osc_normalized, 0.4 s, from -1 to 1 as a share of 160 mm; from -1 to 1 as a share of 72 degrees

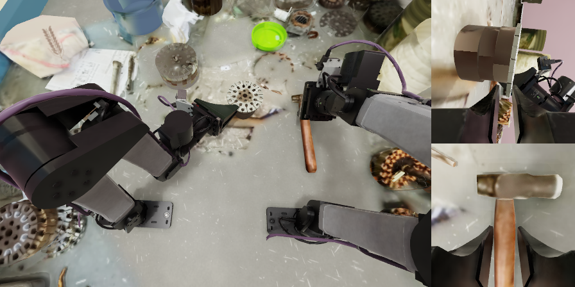R 319 -255 23, 55 6 -83, 3 -100 -6, 30. L 294 -27 73, 80 -57 -20, 15 -12 98, 16. Camera 40 -11 546, 30 5 -95, 5 -100 -4

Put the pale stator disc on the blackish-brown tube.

[-0.028, 0.014, 0.308, -0.001, -0.003, 0.002, -0.39, -0.088, 0.059, 0.277, -0.050, -0.045, 0.008, -0.06]
